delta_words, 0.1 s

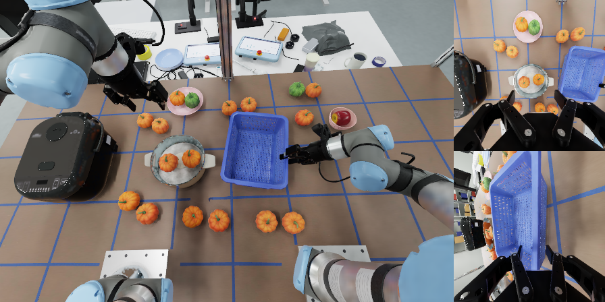R 208 698 288, -66 75 10, 74 67 -11, 57. L -256 434 354, 2 100 10, 100 -2 0, 88. Camera 806, -4 90 43, 100 5 0

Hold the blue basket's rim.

R left 2 down 4 near 1 tipaway 0 open 1
